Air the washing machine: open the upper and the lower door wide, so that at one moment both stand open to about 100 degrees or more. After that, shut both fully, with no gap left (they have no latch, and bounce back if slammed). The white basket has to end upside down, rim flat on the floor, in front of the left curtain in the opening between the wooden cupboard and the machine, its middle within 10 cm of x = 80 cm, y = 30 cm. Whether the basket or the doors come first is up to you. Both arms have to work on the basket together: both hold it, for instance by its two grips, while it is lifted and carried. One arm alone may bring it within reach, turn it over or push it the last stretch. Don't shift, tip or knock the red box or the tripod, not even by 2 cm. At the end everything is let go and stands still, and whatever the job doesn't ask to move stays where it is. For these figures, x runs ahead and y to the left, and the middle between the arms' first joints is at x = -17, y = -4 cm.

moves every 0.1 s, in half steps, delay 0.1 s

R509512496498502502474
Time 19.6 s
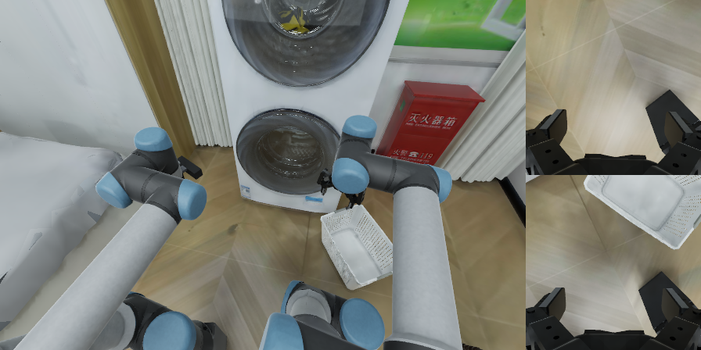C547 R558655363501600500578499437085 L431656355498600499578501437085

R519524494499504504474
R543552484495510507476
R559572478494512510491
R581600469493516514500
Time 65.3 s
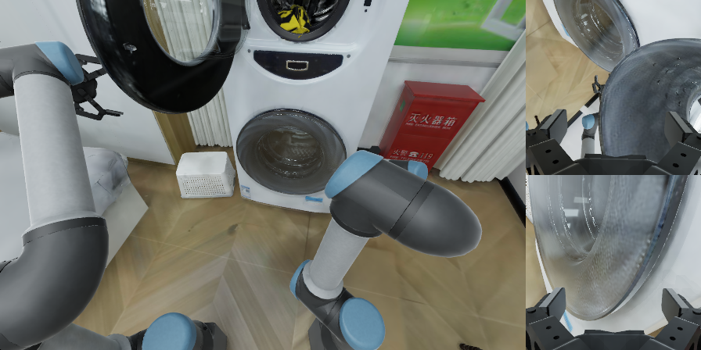C547 R587677429454555570560462570085 L409571389580549535521423560085

R476506522
R476506514
R478506509
R479504499
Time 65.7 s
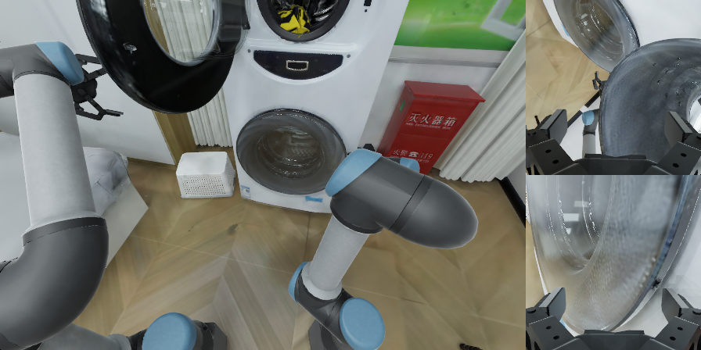C547 R583678433453555569560461570085 L409571389580549535521423560085

R478504493498502500500
R478504485
R479504480498504500500
R479502472498504500500
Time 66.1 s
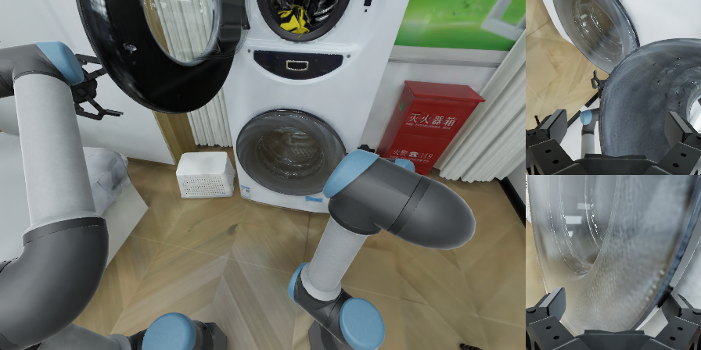C547 R580679432454555570560462570085 L409571389580549535521423560085

R478500468498506500500
R475500461498506500500
R476500456498508500500
R472498441496510501500
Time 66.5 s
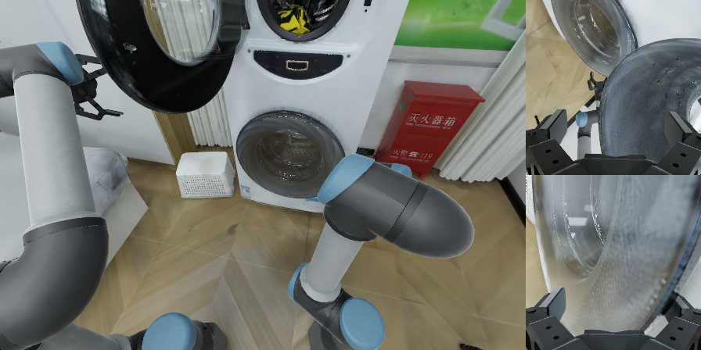C547 R576680426456556570563463568085 L409571389580549535521423560085

R471496429494514501500
R475496434496512501500
R480498449496510501500
R492498473
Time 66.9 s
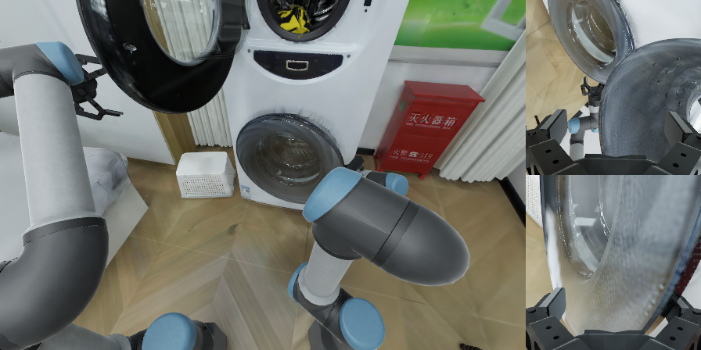C547 R571680415461558572568466565085 L409571389580549535521423560085

R497498486
hold
hold
hold
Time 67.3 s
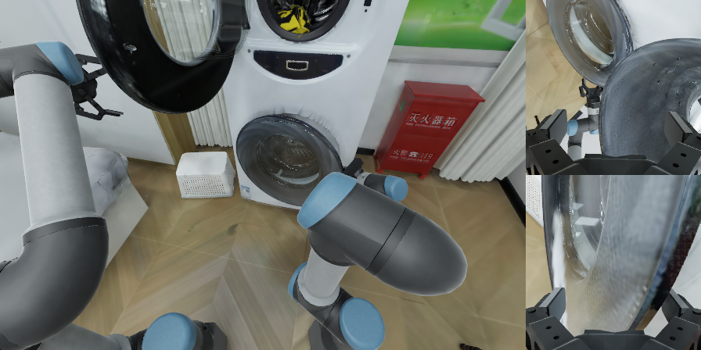C547 R570679413462558572569466564085 L409571389580549535521423560085

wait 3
R495474505
R488448511
R468402522
R451376526
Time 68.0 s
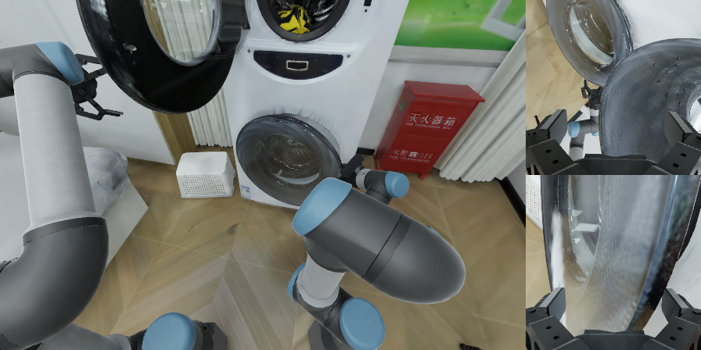C547 R569673414462558572569466564085 L409571389580549535521423560085

R435372529
R432388526
R443430509
R457456493500504500500
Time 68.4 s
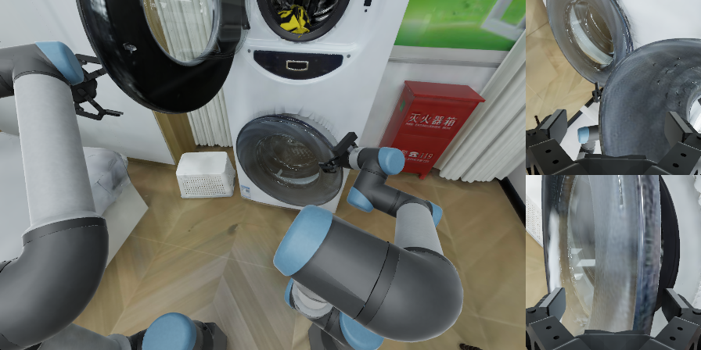C547 R558653418462558572569466564085 L409571389580549535521423560085

R469484470498508500500
R470490460496510501500
R461498439494512501500
R452498427495516503500
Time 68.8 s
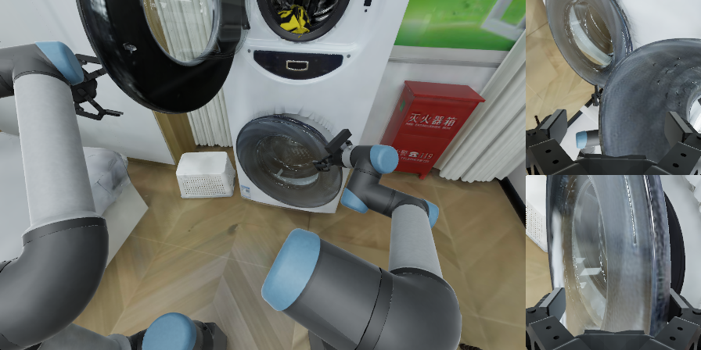C547 R552649413465559573573468561085 L409571389580549535521423560085

R437498412493520504500
R429496405493522504500
R413496399491524506500
R402498395491526506500
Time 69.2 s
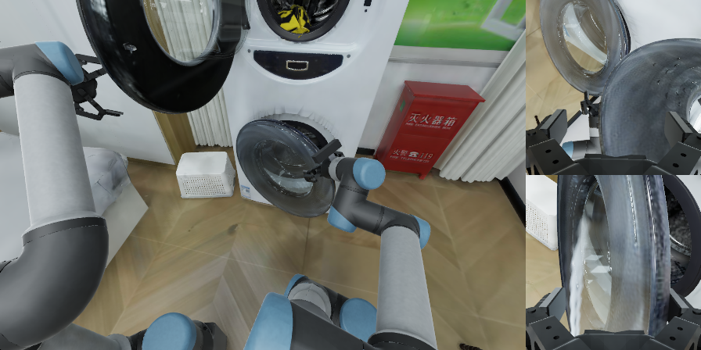C547 R542648397474562574580472552085 L409571389580549535521423560085

R390498398492528508500
R385496403492528508500
R377496413492528510500
R373496418494528508500
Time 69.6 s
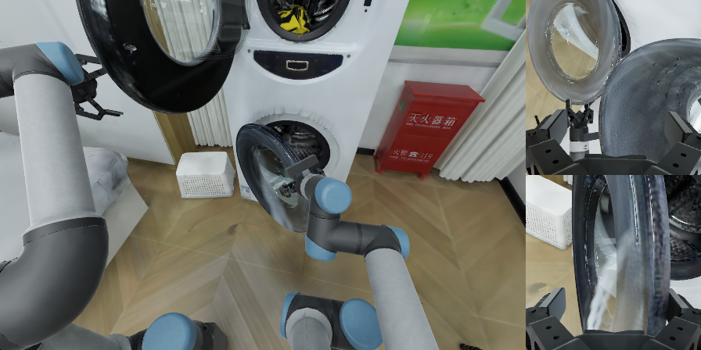C547 R522648379484565574590479538085 L409571389580549535521423560085

R367496430494528510500
R364494435494528510500
R366494451494526512500
R365494457496526509500
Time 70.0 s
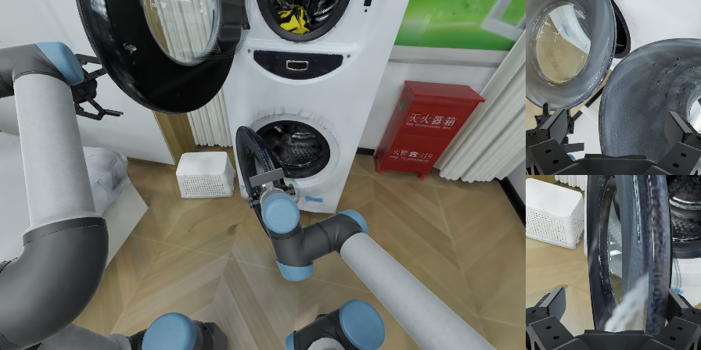C547 R499647366493567574596486522085 L409571389580549535521423560085

R361496468496526509500
R354496472496526509500
R352496483498526511500
R354494490498526511500
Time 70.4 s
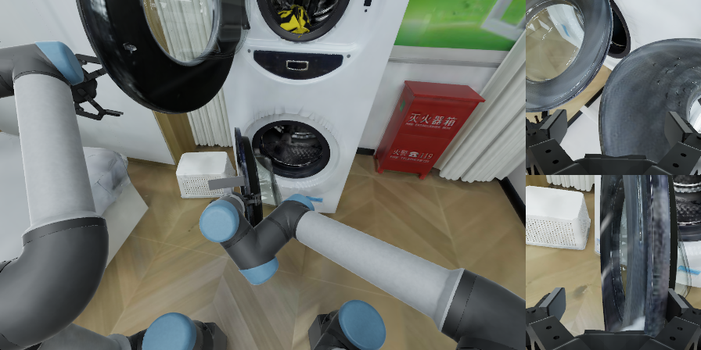C547 R474646360501569572599492506085 L409571389580549535521423560085

R363496501498526511500
R366496506498524511500
R379498511500522510500
R388498513502520508500
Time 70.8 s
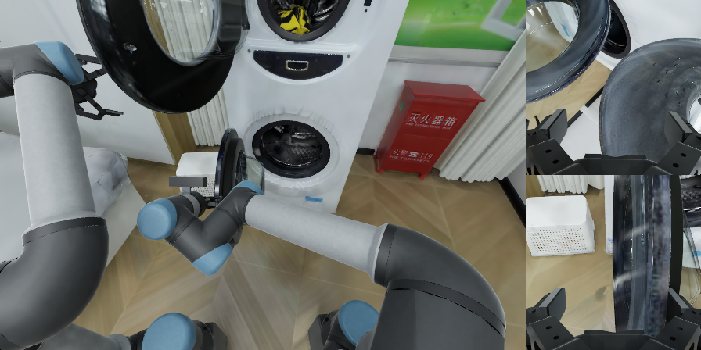C547 R450646361508570571599499490085 L409571389580549535521423560085

R400498519502520508500
R403498522502518508500
R409500525499516506500
R416500526501516506500
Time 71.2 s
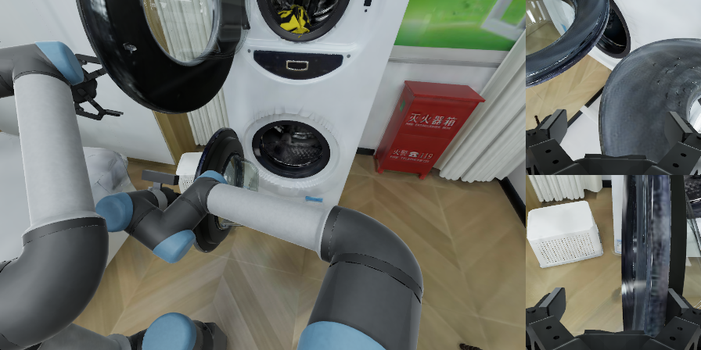C547 R432645364514570570597504477085 L409571389580549535521423560085

R424500526501514506500
R430500524501514506500
R441500522501510504500
R449500520501510504500
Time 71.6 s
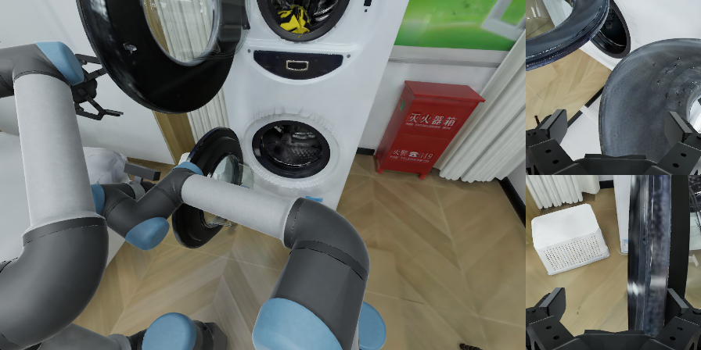C547 R419644369517570569595508468085 L409571389580549535521423560085

R459502518502506502500
R462502515500506502500
R470504511500504502500
R473502508500504502500
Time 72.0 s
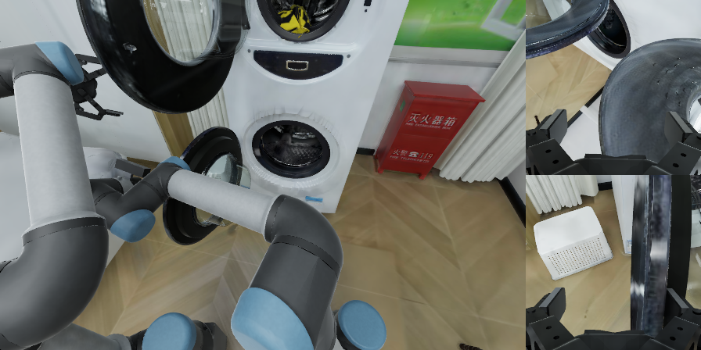C547 R412644373520570569593509464085 L409571389580549535521423560085

R484504504
R490504502
R496504499
R496502499
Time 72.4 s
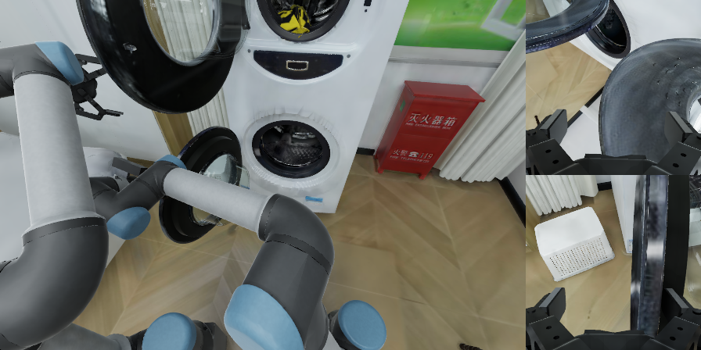C547 R410644374520570568592510463085 L409571389580549535521423560085

R496502499
R496502499
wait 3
R506502499 L503500495500498498500
R512504497 L506500492
R536506486 L525502476500490498500
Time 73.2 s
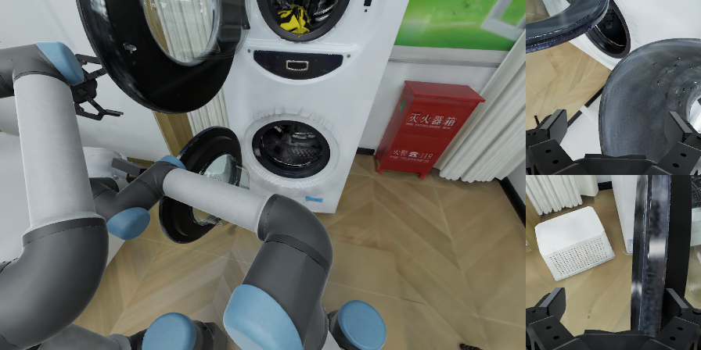C547 R410645373520570568592510463085 L409571389580549535521423560085

R556506477 L539502464500486500500
R575506470 L553502453500480500500
R578504474 L551500455500482500500
R589502469 L552502459502484500500
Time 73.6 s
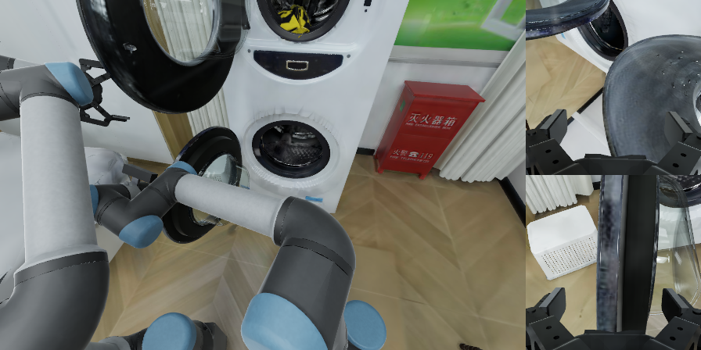C547 R419647369520570568592509463085 L416571382577549542515423562085

R599500465496498501500 L553502461504488501500
R627496456494498499500 L559504464516502509500
R645494452493496497500 L566506464526512515500
R675494456493496497500 L583508467539526520500
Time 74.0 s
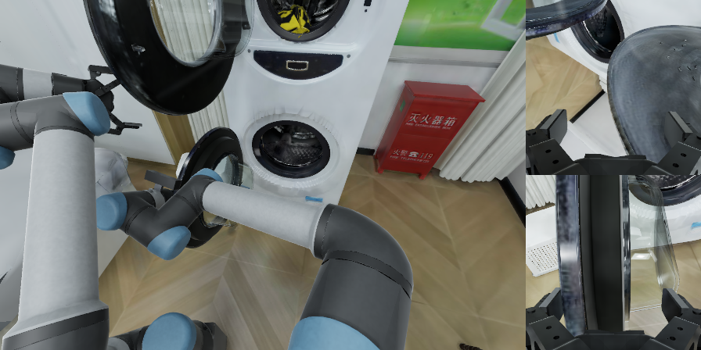C547 R438647362520572567593508464085 L426571375573548548515419557085

R688494463491494498500 L599508465544528523500
R694496480491496498500 L620506470553534527500
R687496492491496498500 L632504476556536528500
R681498510493496497500 L639502489556536528500
